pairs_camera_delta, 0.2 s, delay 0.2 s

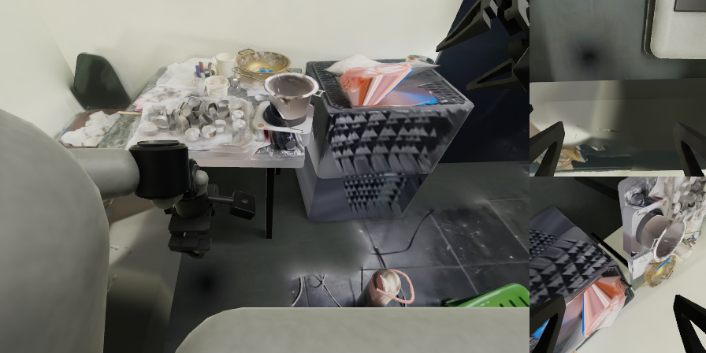R 316 -180 424, -50 21 84, -76 -57 -31, 89. L -126 114 521, -1 70 71, 2 71 -70, 89. Base. Camera 450, 0 -70 -72

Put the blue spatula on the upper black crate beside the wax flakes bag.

R: position x=-64 y=-12 z=+15 rotation rx=-6.7 ry=-3.6 rz=-5.7 | L: position x=+0 y=+0 z=+0 | base forward=+0 left=+0 turn_left=+0.0
